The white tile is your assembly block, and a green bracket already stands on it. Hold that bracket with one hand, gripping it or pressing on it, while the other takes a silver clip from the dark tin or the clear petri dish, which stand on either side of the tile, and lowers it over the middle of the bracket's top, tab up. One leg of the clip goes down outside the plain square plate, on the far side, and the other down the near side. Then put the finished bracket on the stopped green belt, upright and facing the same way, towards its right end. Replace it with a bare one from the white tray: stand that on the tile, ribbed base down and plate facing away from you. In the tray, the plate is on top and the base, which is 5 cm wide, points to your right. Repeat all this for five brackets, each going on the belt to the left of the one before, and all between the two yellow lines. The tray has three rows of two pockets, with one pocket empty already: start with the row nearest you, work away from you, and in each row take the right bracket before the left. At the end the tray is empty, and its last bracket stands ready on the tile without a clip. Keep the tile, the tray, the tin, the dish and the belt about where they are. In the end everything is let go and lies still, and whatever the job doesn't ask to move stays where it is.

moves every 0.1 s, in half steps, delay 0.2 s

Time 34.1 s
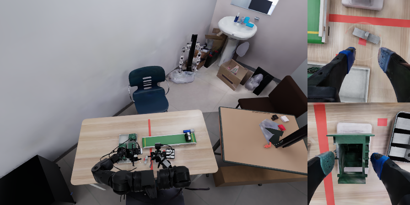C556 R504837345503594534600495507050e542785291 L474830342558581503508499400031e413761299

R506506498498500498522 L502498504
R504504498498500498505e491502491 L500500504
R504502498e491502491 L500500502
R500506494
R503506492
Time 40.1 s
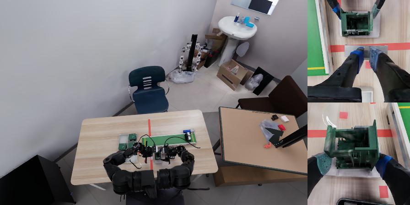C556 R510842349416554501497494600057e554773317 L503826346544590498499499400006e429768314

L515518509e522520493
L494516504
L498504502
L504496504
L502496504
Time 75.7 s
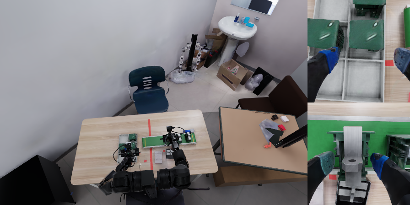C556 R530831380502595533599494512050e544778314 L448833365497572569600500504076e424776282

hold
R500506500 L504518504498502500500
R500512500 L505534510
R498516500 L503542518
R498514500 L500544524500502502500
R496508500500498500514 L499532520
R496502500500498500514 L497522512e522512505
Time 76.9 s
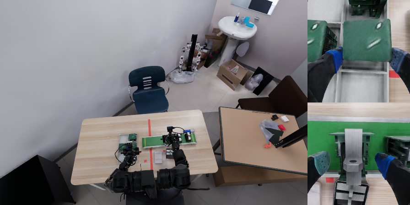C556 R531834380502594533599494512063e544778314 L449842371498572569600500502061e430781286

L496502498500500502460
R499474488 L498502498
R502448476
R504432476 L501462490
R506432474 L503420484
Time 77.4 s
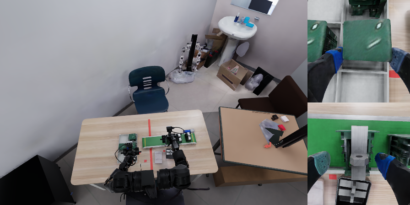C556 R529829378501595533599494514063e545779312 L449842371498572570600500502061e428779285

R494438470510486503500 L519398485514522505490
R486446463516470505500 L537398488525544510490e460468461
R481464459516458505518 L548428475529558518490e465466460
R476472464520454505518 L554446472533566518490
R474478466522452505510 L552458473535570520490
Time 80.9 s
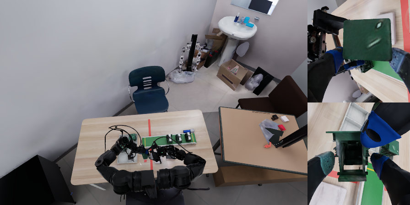C556 R488810344417555508474449582050e569766311 L483810340571567479438574526061e417760309

R504502500
hold
R504502500
hold
L500500500500500500521
L498500500500500500521
L498500500500500500517
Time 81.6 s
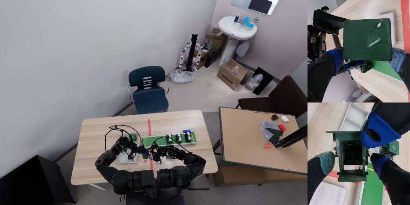C556 R489810344417555508474449582050e570766311 L483810340571567479438574526063e417760309

R494496502
R494496500
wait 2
L478482507
L455462515498498500500
R514500503494516500490 L458468521486482501500
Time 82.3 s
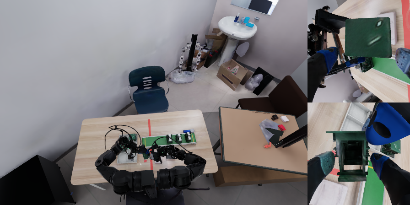C556 R490811344418556508473449582050e570765310 L481809340571567478438574526080e417759309

R530498504486532497490 L473488518474470500500
R534510504478552495490e526490470 L489510507462466501500
R526522508474564494490e514500469 L498522506458462501500
R522528501472564494490 L506528502458460501500
R522528499470564494490 L510530501458460499500
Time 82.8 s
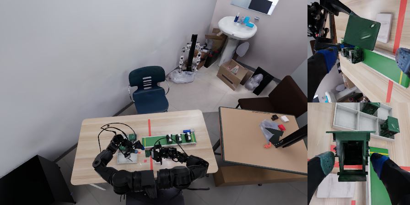C556 R496814345429563531508464593050e572766305 L476806343577561481436576487080e415758308

R522524507472568496490 L510530501456460499500
R520524503472566496490 L510530503456460501500
R522526503472566496490 L510530503458460501500
R520524505472566496490 L510530503458460499500
R520526505472568496490e453540477 L510530501456460499500
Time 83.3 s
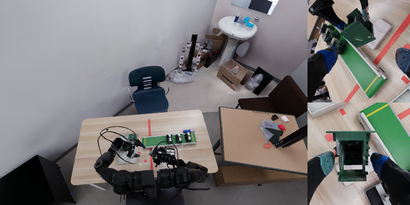C556 R502820344456576548557482580050e569771299 L479812344582556487448564443080e417762306

R520526505472568496490e445542476 L510530501456460499500
R524530504470568494490 L510530501458460499500e503510490
R526530508472566494490 L510532501458460499500e503508492
R522532507474562494490 L506536496456462503500
R519534509476558494490e429528485 L506534494454462501500
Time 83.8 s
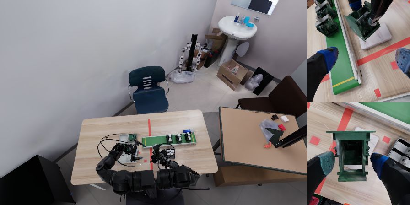C556 R505827343489590542593495535050e557780294 L483817347586551499478536409080e418766303

R508542505486536495490e432524471 L512530497456462499500
R499554492490520499490 L508532497458464501500
R499550486492508497490 L504520494476482502500
R502530498 L505508490492498501500
R502514502500500500526e472506474 L505502492
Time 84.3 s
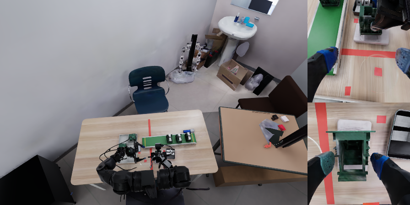C556 R505836343504595532600494507050e544785291 L484824349584553509509503400080e418766302

R502506502500500500526e470506472 L504502494e497492508
R500506494498502502522 L502502494e497492508
R500506494498500500505
hold
hold
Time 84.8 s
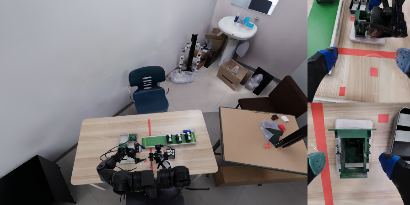C556 R505838344503594533600494507075e540785288 L484825348584553507508501400080e418766302

hold
hold
R500470498504494500500
R498440498510488501500
R504424502514488503500
R506424500512488503500e508498474
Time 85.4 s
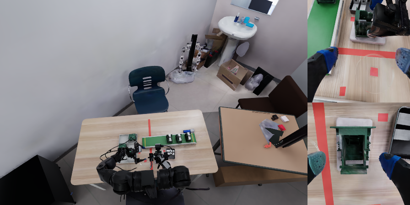C556 R505833344502593536599494510075e541785287 L484825348584553507508501400080e418766303

R547450511512502501500e506496464
R581476519510518505500
R607498525508524499500
R606504527508524499500
R575524519504516500460e501496480 L520514501500502500500
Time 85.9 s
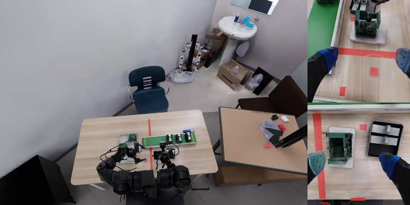C556 R519823347504590544600494504075e546784281 L484825348584553507508501400080e419766303

R547542509502510498460e485502483 L538528501500506500500
R516554499498506500468 L550536499500508500500
R504552496498502500487 L546536501500506500500
R500530498 L544536503500506500500
R500510498 L546536503500506500500
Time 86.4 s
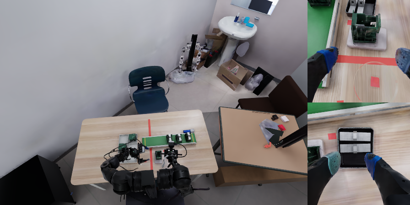C556 R530832350508589546600493495031e547783279 L493830348585552504504501400080e424770306

L528524502
L508510501
L496504502
hold
hold
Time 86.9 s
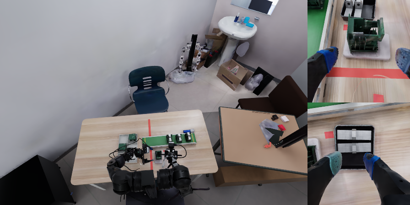C556 R530834349508589545600493495030e546783278 L499835348585552502501501400080e431773309

hold
hold
R504514504500498500495 L512514499500500500494
R505530510500494500495 L526528500500500500494
R507542509 L540534499
R505542510 L542534501
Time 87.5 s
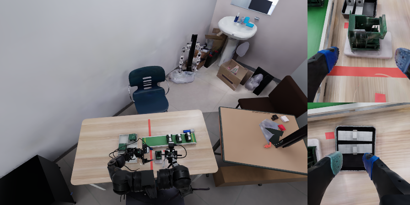C556 R530837350506589545600494498026e546784279 L501837349585552502502502400075e434774310

R502532506 L532526500
R500520502 L520518499
R500508504500500500474 L510510499498500502460e518510493
R500502504500500500474 L502506498498500502460e509508491
R498498504500500500487 L504498502498496496460
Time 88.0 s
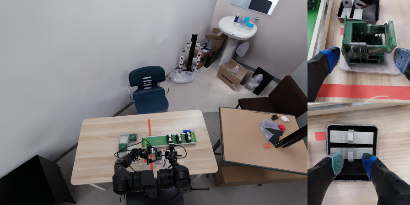C556 R531843351507589545600493498013e545784281 L507843348584554501500502400061e443777312

R498498502500500500494 L502498500498498498460
R500498502500500500494 L502498498498498500460
R500500502500500500494 L502498500500498500460
R506486500 L500502496
R510472497 L498504496
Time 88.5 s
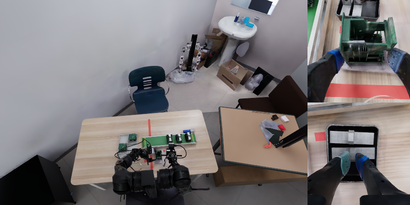C556 R531843351507589545600493498006e546784281 L508843349584553502501501400057e444778311

R506440498502494500494 L498502496
R501422492500488500494
R486418499502462500494
R476430502502436500494
R470448498502428498494
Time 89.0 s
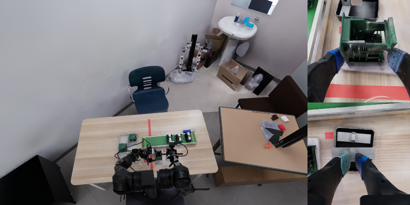C556 R530829351500589545599495511007e551782281 L508843348585553502502501400057e444778311

R464458498504428498494
R458474491502426498494
R461486489500426498494
R459494487500428498494
R459500489500430498494
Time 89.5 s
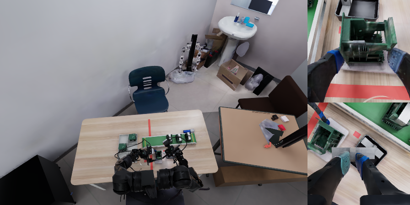C556 R522820350470588536571495571007e561778288 L508843348585553502502501400057e443778311

R455502489498430500494
R457502489500430498494
R459504489500430498494e530450594
R459504487500430500494e542406629
R492516497500458494494
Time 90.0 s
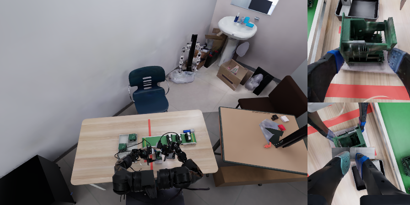C556 R510820349453588510512495599007e564774302 L508843348585553502502501400057e443778311

R508526503500484494494
R506518498
R504508496
hold
hold
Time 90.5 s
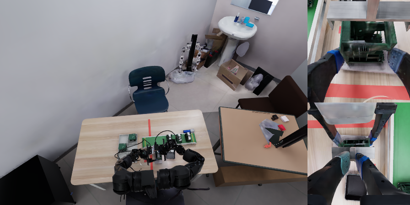C556 R509823349454589502494494600007e567765315 L508843348585553502502501400057e443778311

hold
R504510498
R506520498
R506522498
R500520498
R498520496e499490514
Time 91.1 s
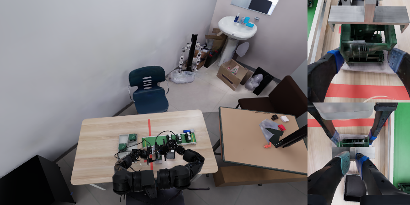C556 R510825350454589503494494600007e567765315 L508843348585553502502501400057e443778311

R500520496e499488514
R504510502
R504504500
hold
hold
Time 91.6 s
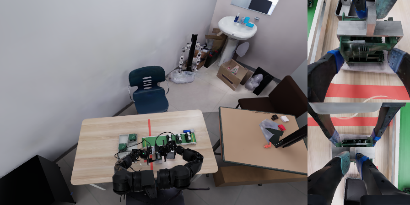C556 R509828349454589502493495600007e567764317 L508843348585553502502501400057e443778311

R500502500500500500534 L500500500500500498520
R500502500500500500534 L500500500500500498520
R502500500500502498525 L502498500500500498516
R500500500500502500507 L504496502
L504496502
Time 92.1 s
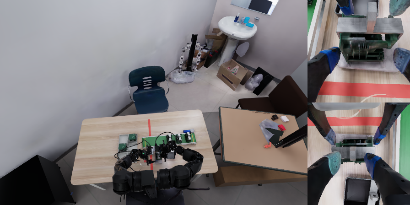C556 R510829349454589502494495600038e567764317 L507844348585553502502501400076e443778311

L504498502
hold
R500494500500500500536 L472474498
R500488502500500500536 L442448496
R502490500498528498522 L418440505498486502500
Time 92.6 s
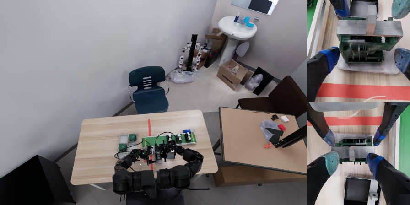C556 R509829349454589502494495600053e567764316 L506842348585553502501501400076e439777309

R504494500498556496505 L417442507496474502500
R503496492496566496500 L407456508494454504500
R501496488496566498500 L397466515493436508500
R499494492498566498500 L395476513491430509500e434452435
R501496492496566498500 L395478513491432509500e447450446
